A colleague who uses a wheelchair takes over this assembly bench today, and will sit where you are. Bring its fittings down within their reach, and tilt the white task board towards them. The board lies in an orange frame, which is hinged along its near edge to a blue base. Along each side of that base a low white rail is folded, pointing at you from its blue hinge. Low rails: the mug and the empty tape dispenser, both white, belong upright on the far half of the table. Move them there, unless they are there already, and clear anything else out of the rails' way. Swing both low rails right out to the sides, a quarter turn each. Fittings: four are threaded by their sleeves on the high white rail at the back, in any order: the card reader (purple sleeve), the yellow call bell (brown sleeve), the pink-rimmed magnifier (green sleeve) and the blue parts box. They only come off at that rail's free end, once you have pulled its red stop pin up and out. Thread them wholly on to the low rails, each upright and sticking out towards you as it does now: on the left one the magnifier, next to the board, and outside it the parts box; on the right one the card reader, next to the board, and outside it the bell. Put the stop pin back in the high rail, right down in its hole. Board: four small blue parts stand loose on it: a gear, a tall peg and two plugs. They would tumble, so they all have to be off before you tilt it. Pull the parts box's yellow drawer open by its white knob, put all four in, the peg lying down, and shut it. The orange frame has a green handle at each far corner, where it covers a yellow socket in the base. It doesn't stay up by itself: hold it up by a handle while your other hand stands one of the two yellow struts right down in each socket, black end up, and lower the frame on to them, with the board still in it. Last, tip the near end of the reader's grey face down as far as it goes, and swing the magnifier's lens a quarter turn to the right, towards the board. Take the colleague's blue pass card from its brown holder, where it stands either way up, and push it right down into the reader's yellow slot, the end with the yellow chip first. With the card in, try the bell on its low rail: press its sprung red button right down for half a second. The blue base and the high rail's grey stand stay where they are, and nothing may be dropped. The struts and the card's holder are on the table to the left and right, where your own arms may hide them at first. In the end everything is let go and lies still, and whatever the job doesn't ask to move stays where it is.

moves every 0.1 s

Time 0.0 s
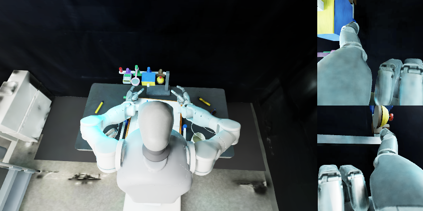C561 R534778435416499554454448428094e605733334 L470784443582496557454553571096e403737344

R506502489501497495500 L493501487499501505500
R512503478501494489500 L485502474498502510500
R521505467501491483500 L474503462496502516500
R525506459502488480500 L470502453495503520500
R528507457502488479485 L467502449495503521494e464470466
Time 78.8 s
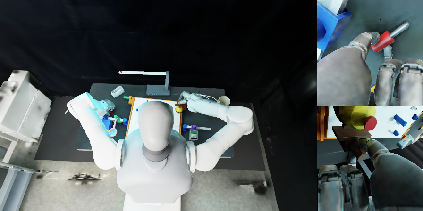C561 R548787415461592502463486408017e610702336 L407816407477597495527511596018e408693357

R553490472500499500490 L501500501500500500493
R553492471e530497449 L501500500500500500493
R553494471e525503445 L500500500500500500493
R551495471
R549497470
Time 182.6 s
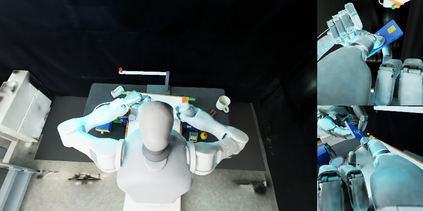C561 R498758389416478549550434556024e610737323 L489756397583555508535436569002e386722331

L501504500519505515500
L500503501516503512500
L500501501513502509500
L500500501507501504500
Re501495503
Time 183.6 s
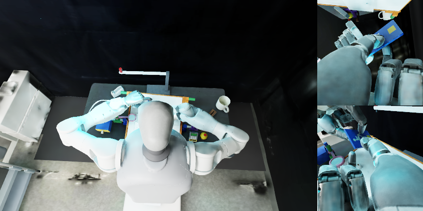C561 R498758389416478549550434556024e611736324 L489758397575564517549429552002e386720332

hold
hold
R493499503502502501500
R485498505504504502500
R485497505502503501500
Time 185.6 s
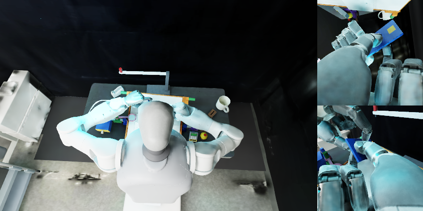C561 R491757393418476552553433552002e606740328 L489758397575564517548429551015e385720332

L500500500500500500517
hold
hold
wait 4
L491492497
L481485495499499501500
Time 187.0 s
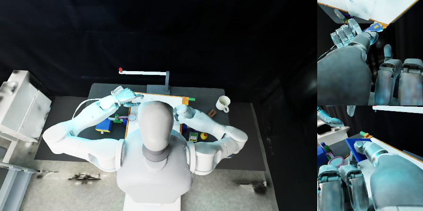C561 R498760387417480552550433554002e611736322 L472751397560578519545448572023e378710319

R547526469494497493500 L474499504488484511500
R549529468494498492500 L479499503490487509500
R549530467493499493500 L484499502493490507500
R548531465492500493500 L492499501497495504500
R546531464493501492500 L498499501
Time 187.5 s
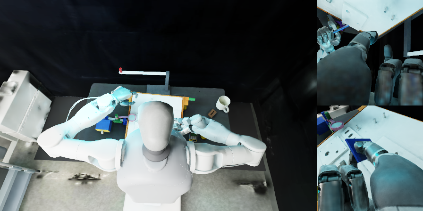C561 R522775368414497552540435564002e622720303 L464751398545587518537463585023e376707314

R545529462494502490500
R545527459494502489500
R545525458495500488500
R545523458496498487500
R547520459497496485500
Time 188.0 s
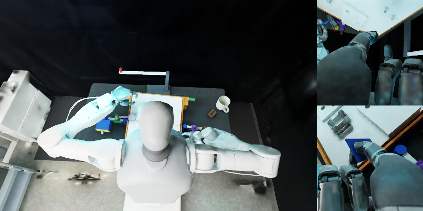C561 R545788345416521550525433570002e624702289 L464751398545587518537463585023e376707314

R549518460498494484500
R547515467498495484500
R544512474498496484500
R528512491499498490500
R513514505499499496500
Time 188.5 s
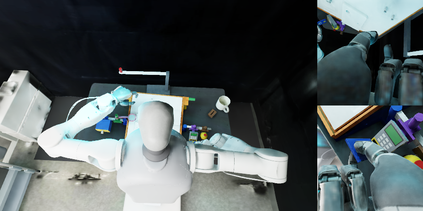C561 R564796333420542543504432574002e622690283 L464751398545587518537463585023e376707314

R504509505
R501502501
hold
hold
R500502502501500500500
R500504504502499501500
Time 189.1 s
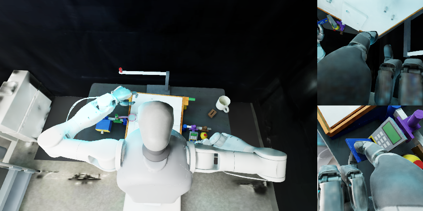C561 R565798335420542543504432573002e623692284 L464751398545587518537463585023e376707314

R500505505
R500504504
R500504504
R500504505
R500503503e500500506
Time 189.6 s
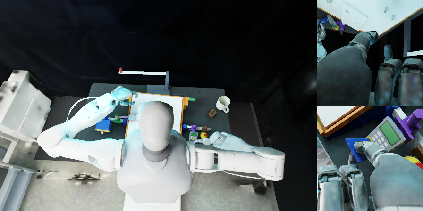C561 R565800337419541543504431573002e623695285 L464751398545587518537463585023e376707314

Re500497505
hold
hold
hold
R501501501
R501502502
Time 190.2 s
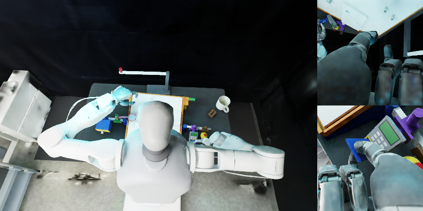C561 R565800337420541543503431573002e624695287 L464751398545587518537463585023e376707314

R500502503
R500503503
R500503503
R500503503
R500502502500500500526
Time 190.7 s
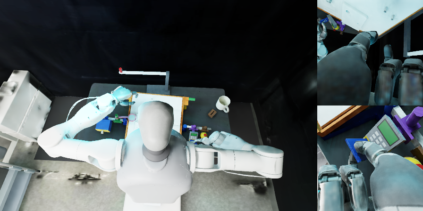C561 R565802339419541543504432573005e624697288 L464751398545587518537463585023e376707314

R501500501500500500526
R501500501501500499517
hold
hold
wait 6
R511498495
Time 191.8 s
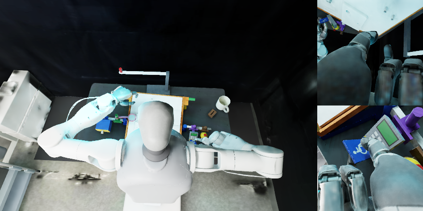C561 R566801339420541543503431572024e624696287 L464751398545587518537463585023e376707314

R522495490
R525494494500500496500
R523493501500500492500
R521489516501500484487
R521487527502499477487
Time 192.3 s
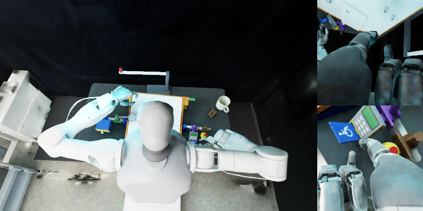C561 R578797340429555543490431572016e622689285 L464751398545587518537463585023e376707314

R520485531503498475483e498491507
R520483531503499475490e499493511
R516488524502499480500
R512493520502499484500
R505497510501500492500
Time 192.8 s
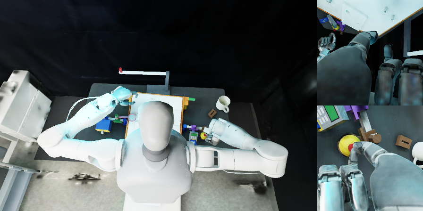C561 R588791353453577544464438570000e622689288 L464751398545587518537463585023e376707314

hold
hold
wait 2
R499509500
R498517501
R498514501
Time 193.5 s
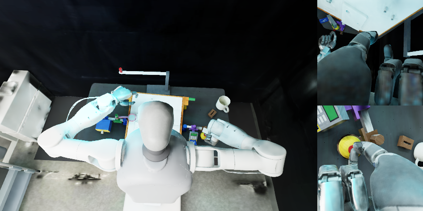C561 R587795354453577544464438570000e623692290 L464751398545587518537463585023e376707314

R499509500
R501506500e499496508
R501504499e499493510
R501504499
R501504499
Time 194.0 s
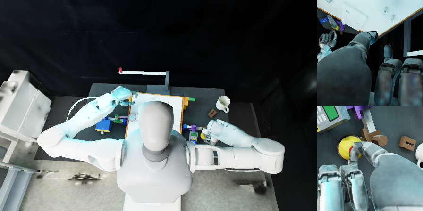C561 R587797354453576544464438569000e623692292 L464751398545587518537463585023e376707314

R500503499
R500503499e500498504
R500503499e499498504
R500503498
R500503499
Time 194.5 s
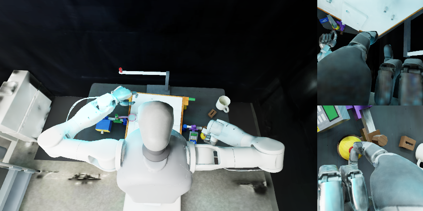C561 R587797354453577544464438569000e623691293 L464751398545587518537463585023e376707314

R500503499
R500503499
R501503499
R500500500
R500500500
R500504500
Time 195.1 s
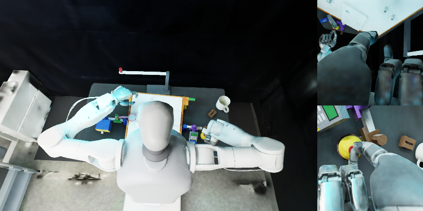C561 R587797354453577544464438569000e623690293 L464751398545587518537463585023e376707314

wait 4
R500502499
hold
Re499497504
Re499497504
hold
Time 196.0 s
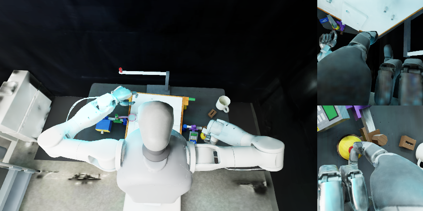C561 R587798354453577544464438570000e623689294 L464751398545587518537463585023e376707314

hold
hold
R501489500500500500514
R502477500500500500508
R511473504500500500540
R519475507500500500536e485462503
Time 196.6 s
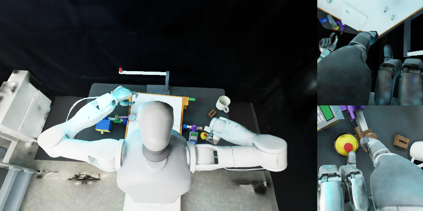C561 R590789355453576544464438570031e620681293 L464751398545587518537463585023e376707314

R513486505500500499520e489474505
R505497501
hold
hold
hold
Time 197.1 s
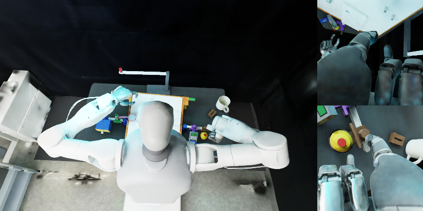C561 R592787356453577544463438570041e618676295 L464751398545587518537463585023e376707314

hold
hold
hold
hold
hold
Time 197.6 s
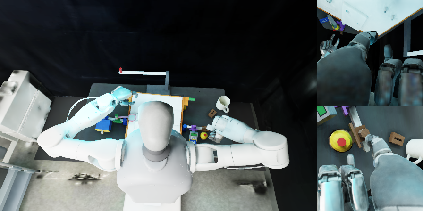C561 R592787356453577544463438570041e618676295 L464751398545587518537463585023e376707314

hold
hold
hold
hold
hold
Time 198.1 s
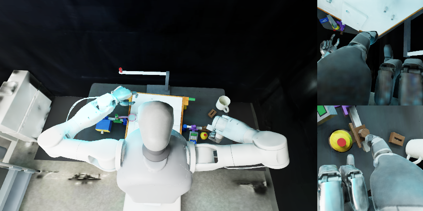C561 R592787356453577544463438570041e618676295 L464751398545587518537463585023e376707314

done
